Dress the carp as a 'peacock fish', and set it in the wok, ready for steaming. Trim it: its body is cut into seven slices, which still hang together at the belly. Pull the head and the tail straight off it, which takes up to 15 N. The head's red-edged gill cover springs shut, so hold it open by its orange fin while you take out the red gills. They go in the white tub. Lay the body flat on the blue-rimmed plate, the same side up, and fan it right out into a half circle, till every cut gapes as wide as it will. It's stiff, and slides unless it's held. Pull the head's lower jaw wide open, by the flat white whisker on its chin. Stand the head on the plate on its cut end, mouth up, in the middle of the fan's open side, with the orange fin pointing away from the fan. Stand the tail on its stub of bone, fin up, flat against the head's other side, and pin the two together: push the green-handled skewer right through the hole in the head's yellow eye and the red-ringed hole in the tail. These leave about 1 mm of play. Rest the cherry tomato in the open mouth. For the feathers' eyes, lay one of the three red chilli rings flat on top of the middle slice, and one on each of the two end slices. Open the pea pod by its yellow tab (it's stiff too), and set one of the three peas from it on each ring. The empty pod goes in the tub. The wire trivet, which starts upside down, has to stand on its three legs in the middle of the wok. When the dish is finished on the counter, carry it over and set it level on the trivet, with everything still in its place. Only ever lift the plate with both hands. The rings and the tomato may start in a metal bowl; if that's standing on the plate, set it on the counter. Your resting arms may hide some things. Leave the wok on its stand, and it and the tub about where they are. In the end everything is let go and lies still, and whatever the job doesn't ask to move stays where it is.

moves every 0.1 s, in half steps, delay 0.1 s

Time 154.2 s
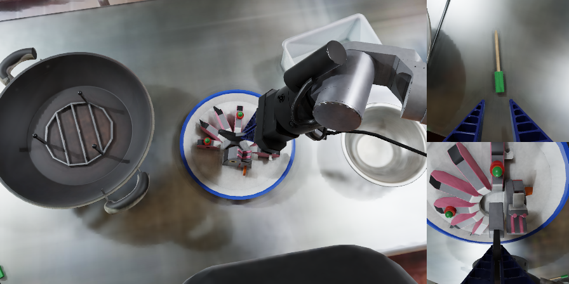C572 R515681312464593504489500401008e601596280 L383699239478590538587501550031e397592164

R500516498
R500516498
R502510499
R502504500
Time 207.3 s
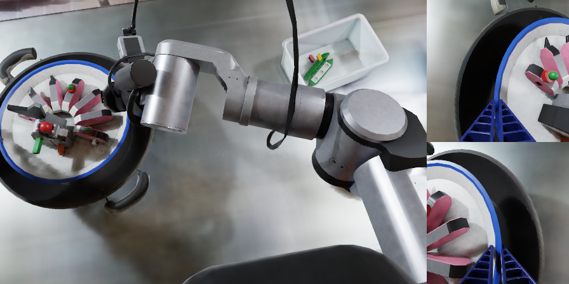C572 R452675331453580538588537531011e546612287 L390673309507579561587466535007e387582211

R500510500 L502510499
R500512498 L503512497
R500514498 L503514497
R501516496 L503516495
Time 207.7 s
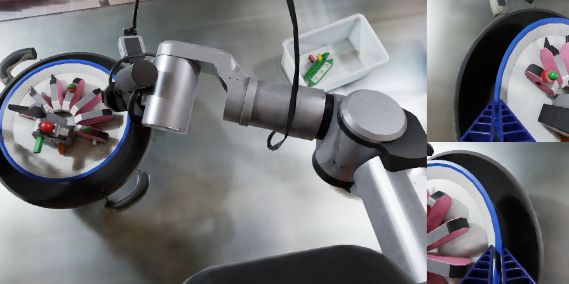C572 R452675332453579538588537531011e546612287 L390673310507578562587466534007e387582211

R501518496 L502518492
R500500500500500500490 L500500500500500500493
R500500500 L500500500
hold
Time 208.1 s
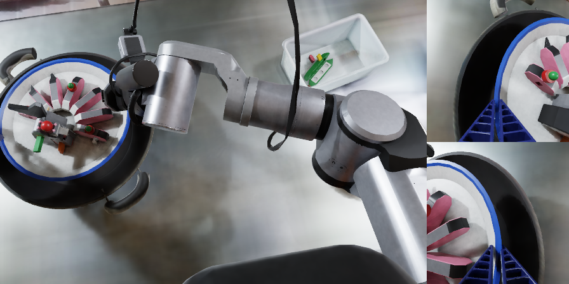C572 R451675332452579539587537531011e546613287 L390674310506578562587465534007e386583212

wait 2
L500504498
L500506498
L500508498
L500510498
L500500500
L500500500
hold
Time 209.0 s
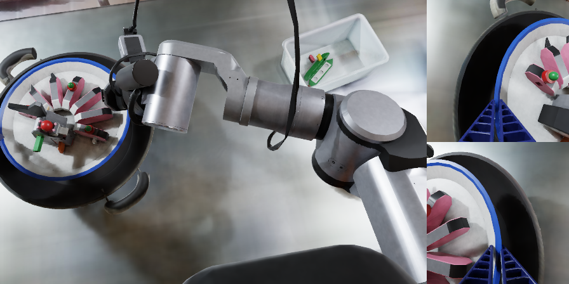C572 R451675333453579539587537531011e546613287 L390674310506578562587465534007e386583212

hold
hold
R500502500500500500514 L500502498500500500514
R500502500500500500514 L500502500500500500514
R500502500500500500512 L500502498500500500511
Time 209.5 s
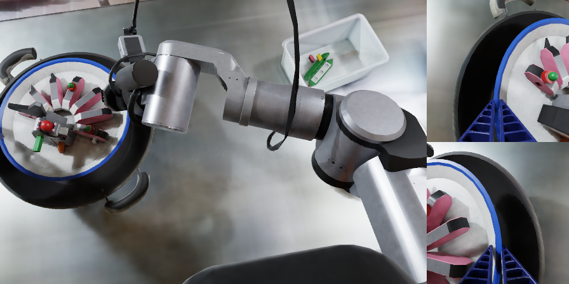C572 R451675332453579538587537531017e546613287 L390673311507578562587465534014e386583212

R505498505 L498506493
R503498505 L497506495
R503498505 L497504495
L497502497
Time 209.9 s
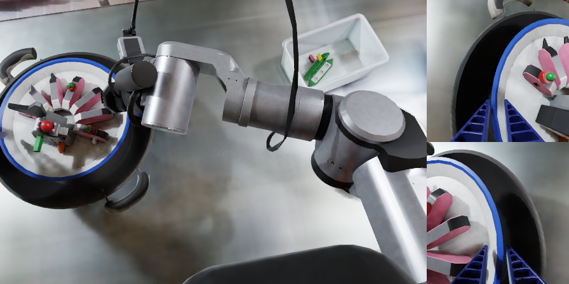C572 R451675332452579538587537531023e546613287 L390673311507578562587465534020e387583212

R514478493 L496482483
R525458482 L496460466
R526444478 L497448464
R521442474 L500446467
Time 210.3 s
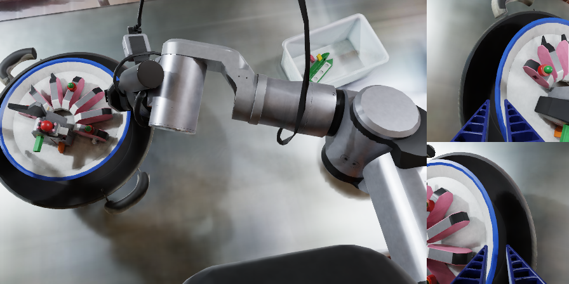C572 R455669329453580538588537531023e551610289 L389668305507578562587465535020e387578206

R520440480 L499442473
R517440482 L498440475
R509462490 L501462488
R501486496 L502486499
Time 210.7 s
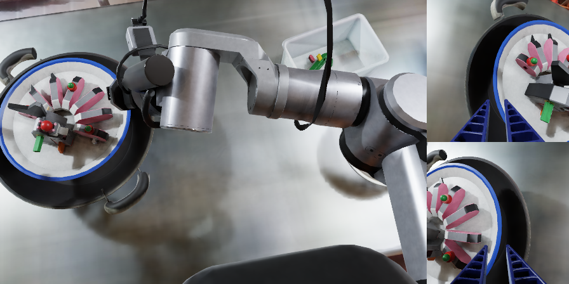C572 R459660326453579538587537531023e555606290 L389658301506578562587465535020e389573200

L504498501
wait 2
L503484503493488496500
L507472506484476492500
L514462518478470490500
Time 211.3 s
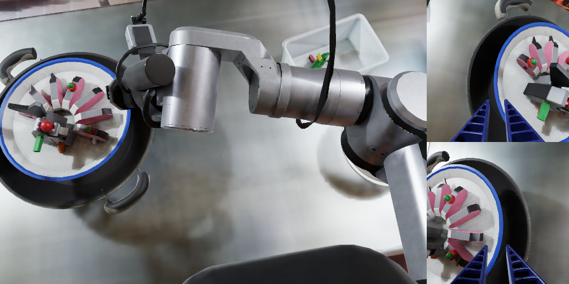C572 R459659326453579538587537531023e555605290 L389656300504581559584465542020e389573200

L515460522476466490500
L521462530476464490500
L523470531476464490500
L528476536476466488500
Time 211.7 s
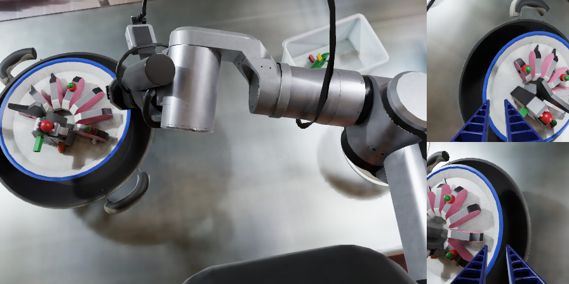C572 R459659326453579538587537531023e555605290 L393650303498591542567470568020e388576211

L528480536476464488500
L529488538476462488500
L529492538476464488500
L530500537474464489500
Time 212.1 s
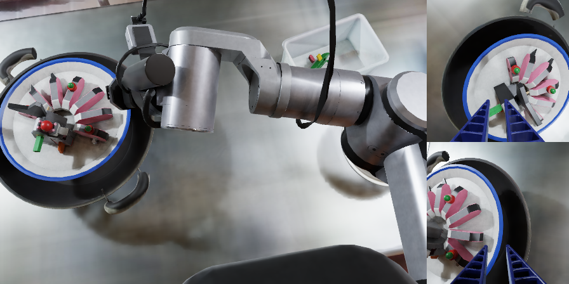C572 R459659326453579538587537531023e555605290 L399647310498597524543479588020e392582230

L528504534474462489500
L524508529476466490500
L518510525480470491500
L512510518485476492500
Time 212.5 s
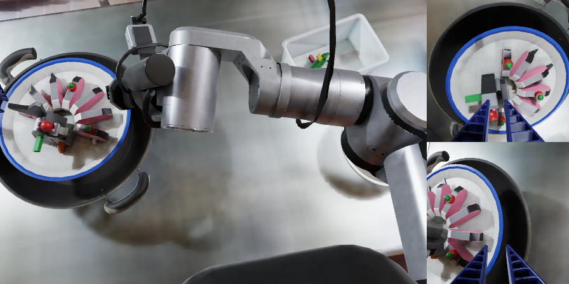C572 R459659326453579538587537531023e555605290 L405649316502600506520494598020e402585248

L507508512491482496500
L501504504494490499500
hold
hold
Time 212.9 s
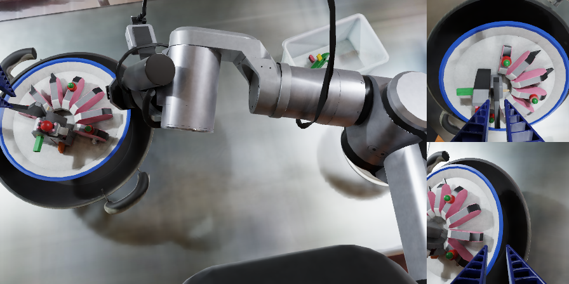C572 R459659326453579538587537531023e555605290 L407650318504600500510500600020e409586256

hold
hold
L500512500
L500524500500502500500
L500532500500504500500
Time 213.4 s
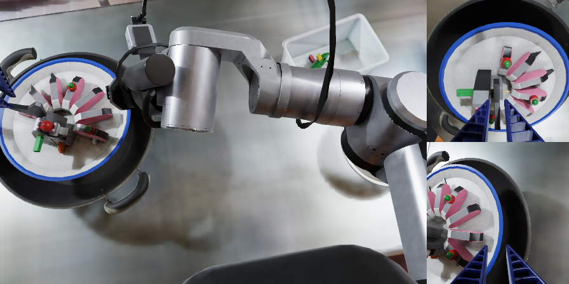C572 R459659326453579538587537531023e555605290 L407651318504600500510500600020e409587256

L500532500
L500532500500502500500
L502530500498504500500
L502520499
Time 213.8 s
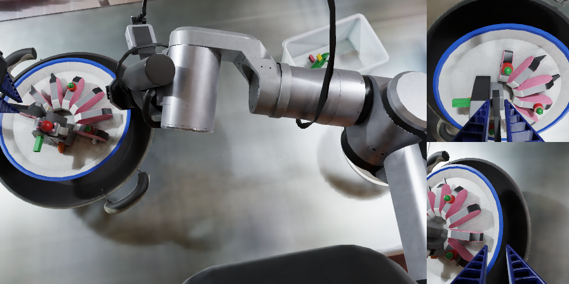C572 R459659326453579538587537531023e555605290 L407657319504600500512500599020e409590255

L500508500500500500480
L498502500500498500480
L498500500500498500491
L498502500500500500493
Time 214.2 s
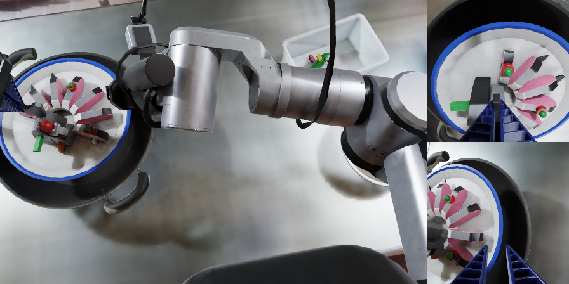C572 R459659326453579538587537531023e555605290 L407659319504600499513500599008e409591256

L498502500500500498493
L498500500500500500493
L500498500502498507493
L502496500502500515493
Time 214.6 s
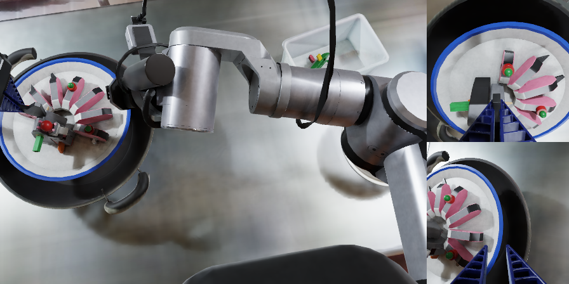C572 R459659326453579538587537531023e555605290 L407659319503600500512500599008e409590256

L506494500502502517493e492478490
L506494500501502519493e496476493
L502496499501502519493
L504496499501502519493
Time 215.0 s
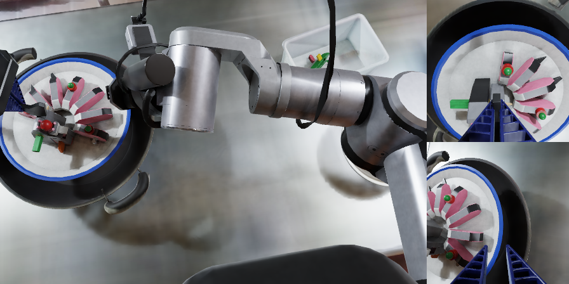C572 R459659326453579538587537531023e555605290 L408658319492600501512500599008e408587254

L502496499503502519493
L505496497503502519493
L503496497502502517493
L504496499502502517493
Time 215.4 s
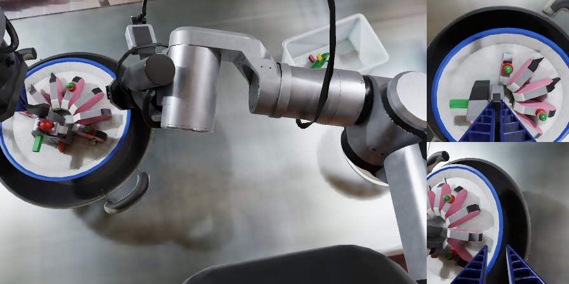C572 R459659326453579538587537531023e555605290 L409657318479598503512500599008e408585254

L502498499499500510493
hold
hold
hold
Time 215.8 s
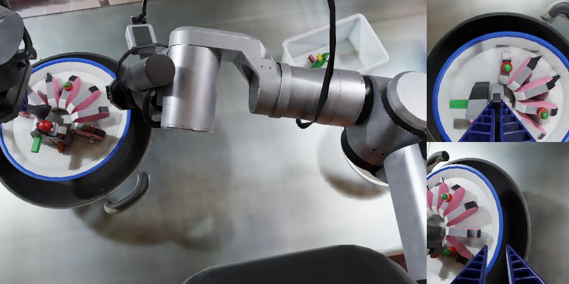C572 R459659326453579538587537531023e555605290 L409656318473596503512500599008e408585254

hold
L500500498
L501500496
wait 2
L498500500500500500514
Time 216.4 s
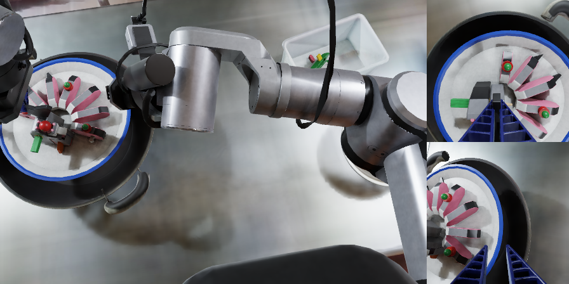C572 R459659326453579538587537531023e555605290 L409656318473596503513500599008e408584254

L498500500500500500512
L498500500500500500509
hold
hold
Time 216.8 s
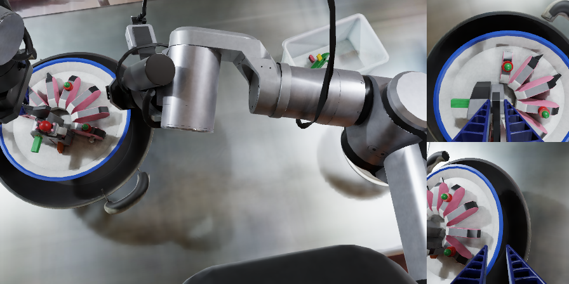C572 R459659326453579538587537531023e555605290 L409656318473596503512500599018e408584254

hold
L506478500
L513456499
L515442498
L512444493
L502448476
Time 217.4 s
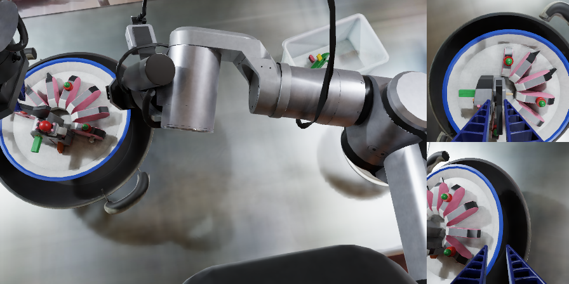C572 R459659326453579538587537531023e555605290 L411648316473596502512501599018e408581253

L495450462e476460463
L494470474e484470473
L498490493
hold
